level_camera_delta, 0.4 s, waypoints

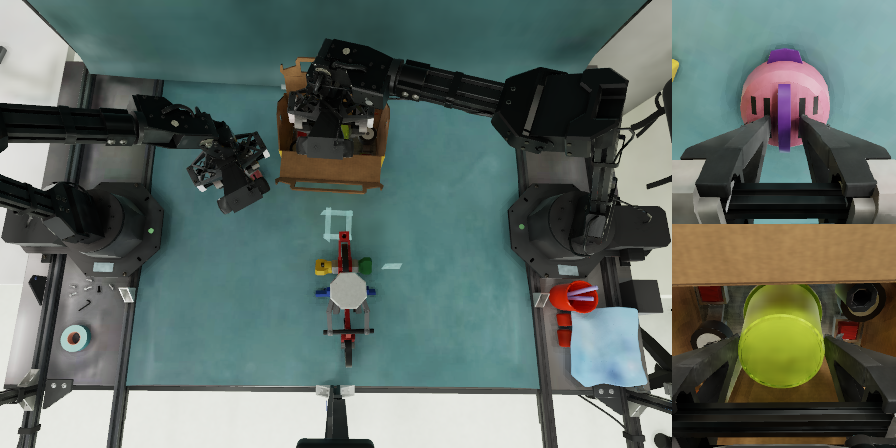R -6 665 335, 1 100 -2, -100 1 8, 64. L -205 735 268, 2 100 0, -87 2 -49, 21. Camera 784, 0 98 21, 100 0 0

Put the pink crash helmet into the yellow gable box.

R501508500499500498460 L499501500500500501479
